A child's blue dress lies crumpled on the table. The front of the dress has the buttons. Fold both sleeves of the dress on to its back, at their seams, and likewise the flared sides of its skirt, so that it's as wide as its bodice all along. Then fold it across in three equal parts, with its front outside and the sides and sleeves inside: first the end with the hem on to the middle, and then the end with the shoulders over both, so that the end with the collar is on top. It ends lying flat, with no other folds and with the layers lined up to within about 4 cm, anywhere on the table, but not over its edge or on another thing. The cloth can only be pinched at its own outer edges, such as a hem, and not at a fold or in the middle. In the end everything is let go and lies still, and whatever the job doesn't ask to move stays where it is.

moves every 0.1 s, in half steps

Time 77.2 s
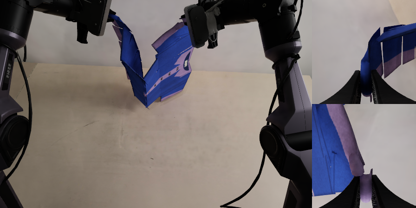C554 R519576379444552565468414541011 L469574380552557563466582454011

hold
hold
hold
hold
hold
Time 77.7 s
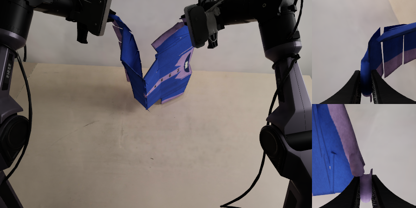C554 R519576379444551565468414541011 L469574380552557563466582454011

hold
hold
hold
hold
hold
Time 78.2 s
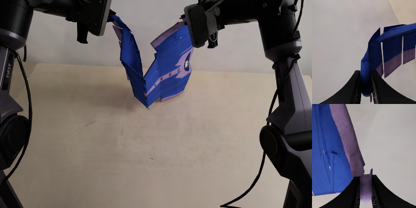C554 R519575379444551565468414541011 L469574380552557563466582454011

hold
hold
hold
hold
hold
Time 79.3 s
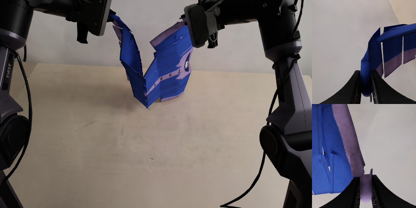C554 R519575379444551565468414541011 L469574380552557563466582454011

hold
hold
hold
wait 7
R506500502498504500490 L494500500500496500490
R512498503498508500490 L488500503500492500490
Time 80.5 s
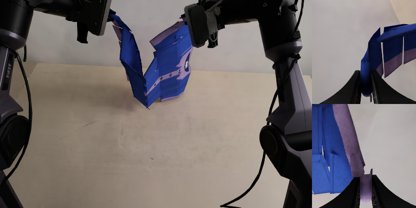C554 R519575379444551566469414540011 L469574381552557564467582454011

R529498506496520498490 L472502506500482500490
R543500509496530498490 L456502507500474502490
R563496513496544498490 L437498511500462504490
R576492518496552498490 L423496514500452504490
R578492520496556496490 L417498516500448504490
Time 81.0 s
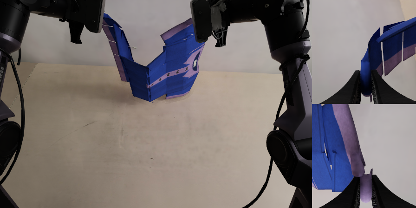C554 R530574381463554575478416549011 L459574383536557574477582447011

R580494520494556496490 L419498516500450504490
R569494515496548498490 L433498511500458504490
R559504514496540498490 L444500508500466502490
R541510511496528498490 L462500503500476502490
R531512510498522498490 L476498500500484502490
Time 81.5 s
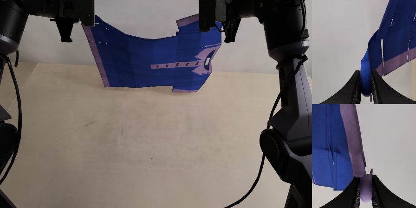C554 R541571384486555582490416554011 L446574387514558581491582443011

R519512507498514500490 L488498497500492502490
R510510505498508500490 L496498494
R506502504 L500498494
R504500504 L500498494
R506502504 L502498494
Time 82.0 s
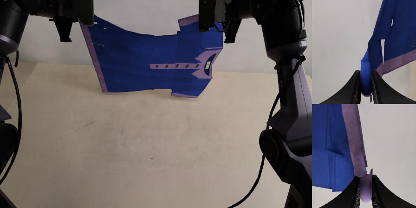C554 R542572384489555582492417555011 L445574387512558581492582443011

R506504504 L500498494
R504506504 L502498494
R502506502 L500498496
R500504502
hold
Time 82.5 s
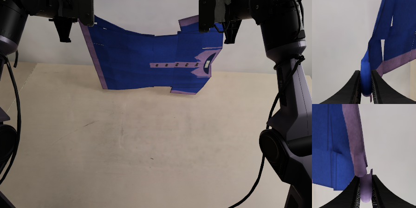C554 R543573384490556582493417555011 L445574386512557581492582443011

hold
hold
hold
hold
hold
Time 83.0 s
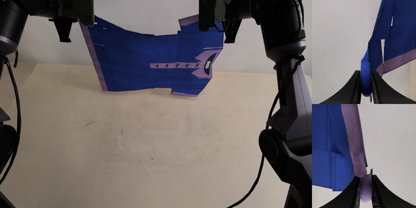C554 R543572384490555583493417555011 L445574386512557581492582443011

hold
hold
hold
hold
hold
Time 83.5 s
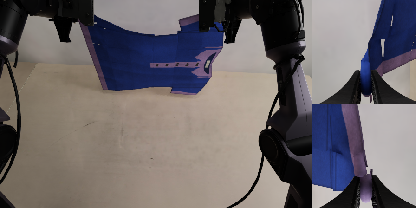C554 R543572384490556583493417555011 L445574386512557581492582443011

hold
hold
hold
hold
hold
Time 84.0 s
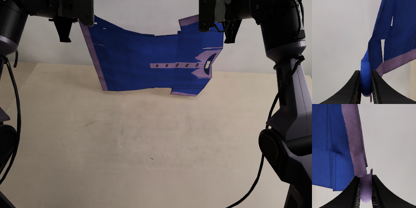C554 R543573384490556582493417555011 L445574386512557581492582443011

hold
hold
hold
hold
hold
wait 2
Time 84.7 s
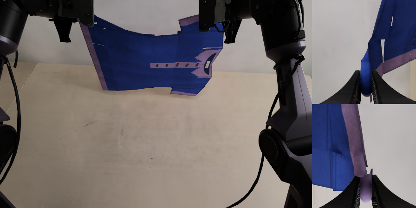C554 R543573384490556582493417555011 L445574386512557581492582443011

hold
hold
hold
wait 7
R500504498 L500504498
R500508496 L500506496
